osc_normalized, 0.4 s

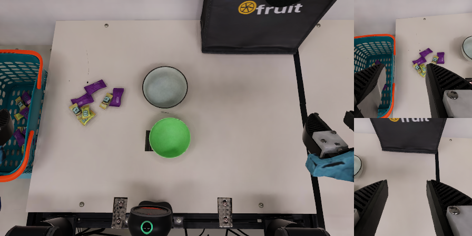R 215 -274 460, 75 6 -66, 9 -100 1, 49. L 219 290 468, 74 0 -67, -4 -100 -6, 50. Camera 109 -25 847, 27 1 -96, 0 -100 -1

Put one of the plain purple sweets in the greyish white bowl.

[0.382, 0.407, -0.390, 0.120, 0.069, 0.454, 0.15, 0.372, -0.118, -0.461, 0.234, 0.447, -0.441, 0.11]
